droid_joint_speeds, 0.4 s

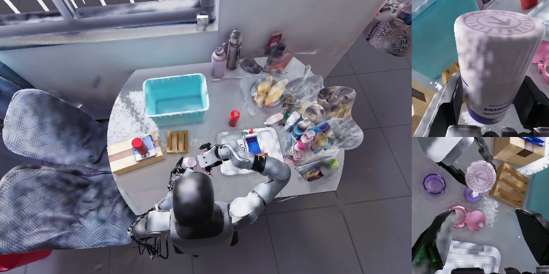R joints -83 -71 51 -34 35 36 53, 249 -27 178, 14 58 -80, 88 30 36, 66. L joints -8 39 -43 -46 0 41 25, 260 51 87, 91 -32 -25, -41 -76 -51, 46. Camera -21 -20 1068, 37 -2 -93, -8 -100 -1

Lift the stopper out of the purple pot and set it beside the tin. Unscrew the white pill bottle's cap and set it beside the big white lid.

[-0.03, -0.01, 0.02, -0.01, -0.07, -0.07, 0.05, 0.19, -0.18, -0.14, -0.16, 0.00, 0.12, 0.29, 0.05, 1.00]
